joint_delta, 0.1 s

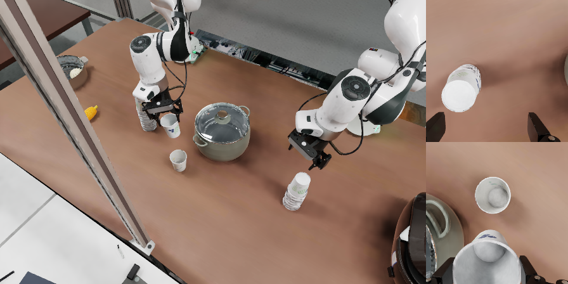R joints 33 27 -3 -90 11 119 -16, 584 -144 211, -3 14 -99, 66 -74 -13, 72. L joints -7 -3 -7 -123 -11 122 12, 517 376 270, -1 -15 -99, -33 -93 15, 89. Camera 1142 422 1090, -51 -33 -80, -53 85 -1

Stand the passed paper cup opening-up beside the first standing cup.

R539550476550426484550460 L502545499505604530446501
